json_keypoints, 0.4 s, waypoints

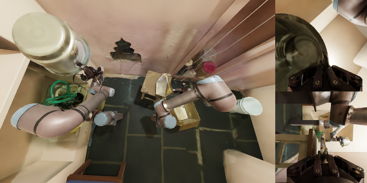R 343 -409 207, 4 100 0, 1 0 100, 23. L 340 339 725, -11 -6 99, -68 -72 -12, 7. Camera 71 -22 1146, 25 2 -97, 4 -100 -1
{"right": {"points": [338.2, -528.9, 206.8, 343.2, -409.0, 185.2, 343.4, -409.0, 228.2]}, "left": {"points": [353.5, 346.6, 606.4, 330.5, 329.1, 723.7, 349.0, 348.9, 727.1]}}

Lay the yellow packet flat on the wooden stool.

{"right": {"points": [338.2, -528.7, 191.0, 343.2, -408.8, 180.7, 343.3, -408.8, 200.8]}, "left": {"points": [353.7, 346.4, 606.5, 333.1, 331.7, 724.3, 346.6, 346.2, 726.8]}}
